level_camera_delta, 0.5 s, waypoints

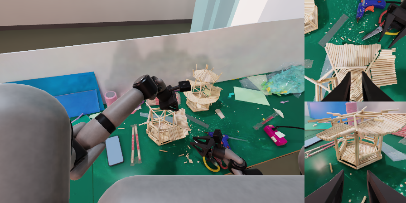R 198 629 357, -84 13 53, 54 11 84, 32. L 107 494 444, 58 82 3, 6 0 -100, 15. Base. Camera 714, 0 72 70, 100 -1 0

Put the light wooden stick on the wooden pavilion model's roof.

done
